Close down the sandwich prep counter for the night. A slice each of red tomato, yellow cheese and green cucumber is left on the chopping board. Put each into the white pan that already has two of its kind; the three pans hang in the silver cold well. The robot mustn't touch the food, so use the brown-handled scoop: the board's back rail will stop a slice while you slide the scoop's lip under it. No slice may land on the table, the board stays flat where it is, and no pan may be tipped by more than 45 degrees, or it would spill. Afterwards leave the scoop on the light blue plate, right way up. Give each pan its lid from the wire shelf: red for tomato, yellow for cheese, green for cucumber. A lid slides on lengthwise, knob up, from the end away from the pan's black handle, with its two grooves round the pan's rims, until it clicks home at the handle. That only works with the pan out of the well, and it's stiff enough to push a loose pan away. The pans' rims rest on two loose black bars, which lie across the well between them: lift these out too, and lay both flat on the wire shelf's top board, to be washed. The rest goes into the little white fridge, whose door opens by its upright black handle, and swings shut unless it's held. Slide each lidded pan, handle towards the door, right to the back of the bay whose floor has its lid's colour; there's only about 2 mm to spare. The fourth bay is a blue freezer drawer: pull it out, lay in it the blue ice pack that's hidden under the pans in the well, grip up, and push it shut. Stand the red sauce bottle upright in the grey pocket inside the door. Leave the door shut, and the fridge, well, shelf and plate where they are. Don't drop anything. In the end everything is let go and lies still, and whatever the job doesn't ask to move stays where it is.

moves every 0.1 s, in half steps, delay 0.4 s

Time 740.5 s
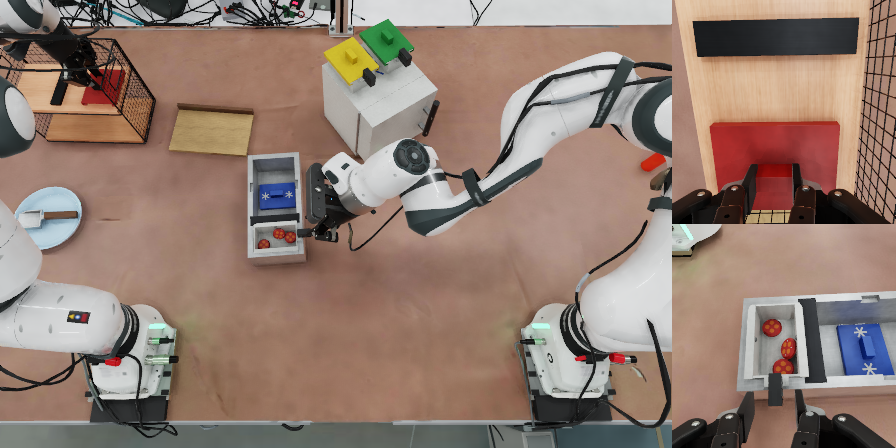C570 R487730329444583497494500600037e628631339 L347718426513599499506501600032e375609320

R468530500 L500478498
R472524500 L500472498
R474516498 L498470496
R476512498 L498468494
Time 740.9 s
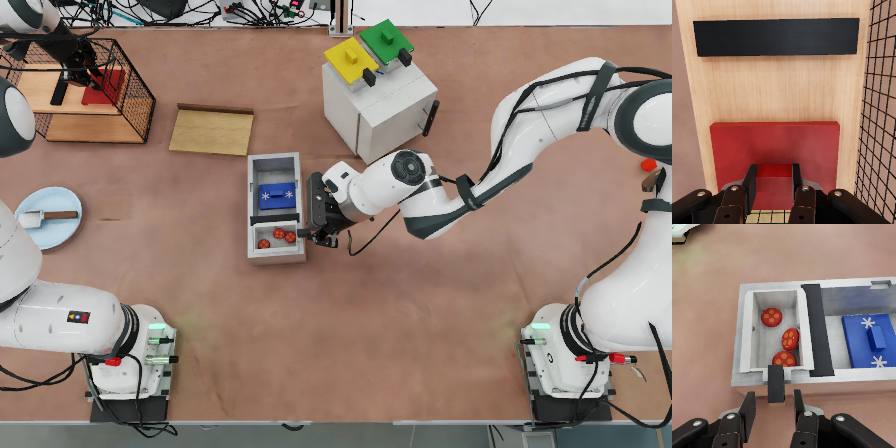C570 R486737329445583497495500600036e624633339 L347718426513599499505501600032e375609320

R476512498 L496468492
R480512496 L496466490
R484510496 L496466488
R492506498 L496470488
